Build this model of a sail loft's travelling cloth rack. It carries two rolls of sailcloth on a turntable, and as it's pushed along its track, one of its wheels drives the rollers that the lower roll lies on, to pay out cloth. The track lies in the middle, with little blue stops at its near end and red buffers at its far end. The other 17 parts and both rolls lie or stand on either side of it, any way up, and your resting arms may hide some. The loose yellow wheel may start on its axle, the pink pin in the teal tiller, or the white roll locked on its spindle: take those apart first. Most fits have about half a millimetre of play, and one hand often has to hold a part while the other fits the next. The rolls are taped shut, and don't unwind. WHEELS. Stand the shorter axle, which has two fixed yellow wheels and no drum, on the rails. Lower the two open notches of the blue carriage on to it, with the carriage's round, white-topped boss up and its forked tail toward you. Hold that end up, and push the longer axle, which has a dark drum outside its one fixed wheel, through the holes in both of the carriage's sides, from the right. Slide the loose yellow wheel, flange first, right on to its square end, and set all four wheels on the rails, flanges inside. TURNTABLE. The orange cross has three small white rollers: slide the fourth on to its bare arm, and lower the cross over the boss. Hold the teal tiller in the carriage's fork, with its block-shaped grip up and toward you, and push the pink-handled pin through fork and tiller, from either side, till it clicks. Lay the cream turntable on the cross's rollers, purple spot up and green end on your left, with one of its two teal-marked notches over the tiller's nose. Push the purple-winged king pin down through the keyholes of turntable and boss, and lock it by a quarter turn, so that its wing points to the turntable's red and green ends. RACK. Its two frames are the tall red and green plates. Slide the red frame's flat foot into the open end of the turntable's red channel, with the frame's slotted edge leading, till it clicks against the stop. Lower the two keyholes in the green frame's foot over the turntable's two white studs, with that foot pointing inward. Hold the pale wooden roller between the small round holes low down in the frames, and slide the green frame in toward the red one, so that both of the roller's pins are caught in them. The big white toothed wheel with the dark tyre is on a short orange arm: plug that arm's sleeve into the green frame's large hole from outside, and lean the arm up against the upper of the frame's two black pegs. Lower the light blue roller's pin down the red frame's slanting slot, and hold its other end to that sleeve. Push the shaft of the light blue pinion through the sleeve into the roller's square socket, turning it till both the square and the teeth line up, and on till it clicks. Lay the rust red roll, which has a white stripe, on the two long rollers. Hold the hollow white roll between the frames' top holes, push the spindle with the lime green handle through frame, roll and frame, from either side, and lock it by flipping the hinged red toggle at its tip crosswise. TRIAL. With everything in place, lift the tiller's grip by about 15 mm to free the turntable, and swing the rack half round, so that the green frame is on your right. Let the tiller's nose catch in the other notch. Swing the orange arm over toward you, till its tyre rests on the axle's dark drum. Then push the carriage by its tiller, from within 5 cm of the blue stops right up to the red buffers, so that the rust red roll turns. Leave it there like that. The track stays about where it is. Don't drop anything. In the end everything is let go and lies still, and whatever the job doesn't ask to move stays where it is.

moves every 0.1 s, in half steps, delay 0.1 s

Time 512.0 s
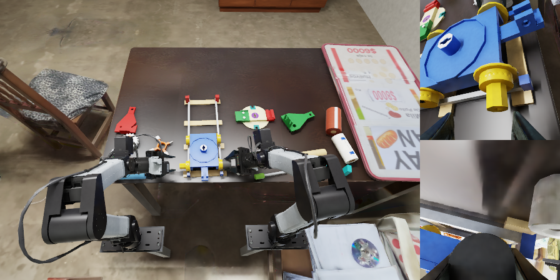C559 R517700341426565520499529404040 L469689337585545528506544410045

R510506505
R510506505
R510506505
R508504503
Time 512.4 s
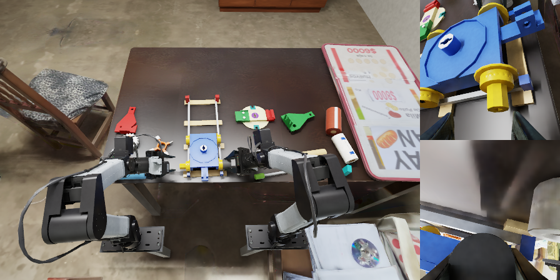C559 R517701341426565520499528404040 L469689337585545528506544410045

R506504504
R506502504
R506502502
R506502502
R506502502
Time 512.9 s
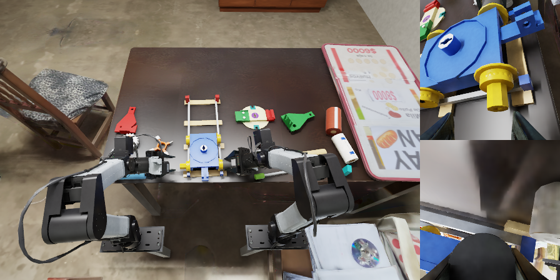C559 R517701341426564520499529404040 L469689337585545528506544410045

R504502502
R504502500
R504502500
hold
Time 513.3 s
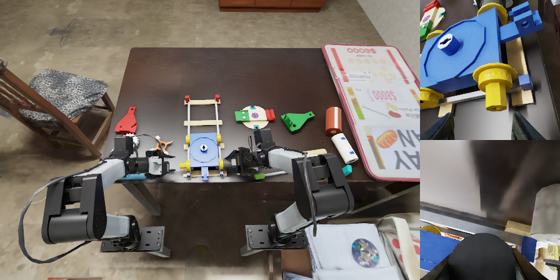C559 R518701342426564520499529404040 L469689337585545528506544410045

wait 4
R502502500500502498525 L498480504498496500517
R502502500500502498525 L497462508496494500517
R502502500500502498523 L493428514490486503509
L489402515484480505500
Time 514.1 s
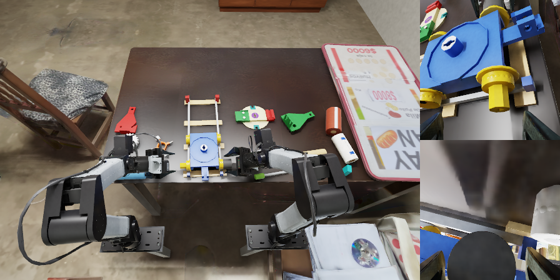C559 R518701342426564520499529404063 L469685339584545529507545411062

L483422513467466510500
L479460509451456513500
R510492497500500500500 L473510514435442516500
R518482495 L467534520431432518500
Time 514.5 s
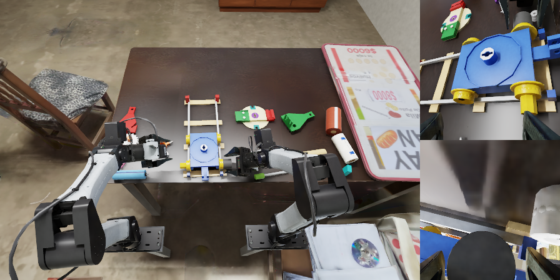C559 R518701342426564521498528404063 L466673343578551537521534408062

R529472490 L464536530435424520500
R533464486500494500500 L457532541441418522500
R531464486497488492500 L451526547449412519500
R525464488495482486500 L445526550453408519500
